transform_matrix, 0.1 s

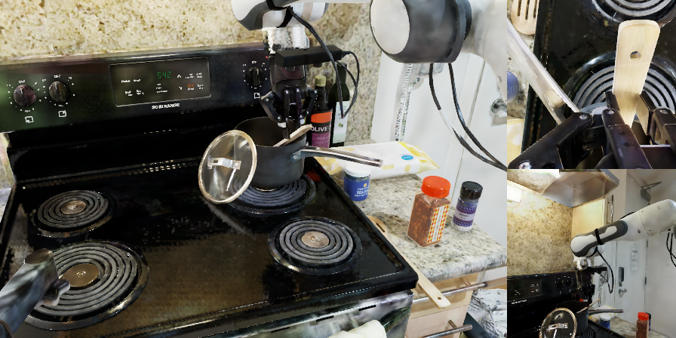R 647 -59 153, -26 3 -97, 11 99 0, 23. Camera -101 497 574, 75 -46 -48, -52 -85 0
matrix: -0.960 0.110 -0.259 0.647 0.106 0.994 0.029 -0.059 0.260 0.000 -0.966 0.153; gripper: 0.023

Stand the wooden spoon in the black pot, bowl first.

matrix: -0.960 0.103 -0.260 0.649 0.099 0.995 0.028 -0.060 0.261 0.001 -0.965 0.153; gripper: 0.000
